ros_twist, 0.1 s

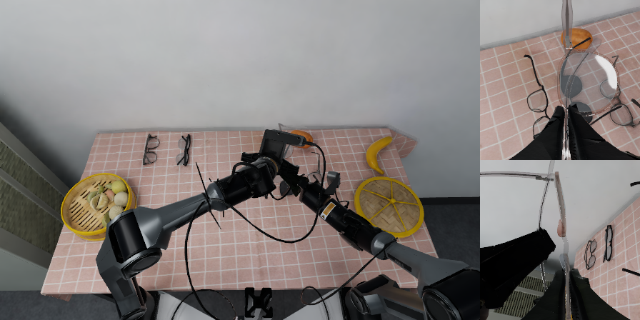R 284 -104 246, 74 67 -6, 20 -30 -93, 4. L 325 -73 271, 69 -27 -67, -34 -94 3, 4. Camera -121 19 923, 56 0 -83, -1 -100 -1

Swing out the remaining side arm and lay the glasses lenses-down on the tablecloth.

right_twist: {linear: {x: 0.003, y: -0.010, z: -0.007}, angular: {x: 0.07, y: 0.13, z: -0.05}}
right_gripper: {position: 0.000}
left_twist: {linear: {x: -0.054, y: 0.020, z: 0.069}, angular: {x: -0.04, y: -0.11, z: -0.05}}
left_gripper: {position: 0.000}
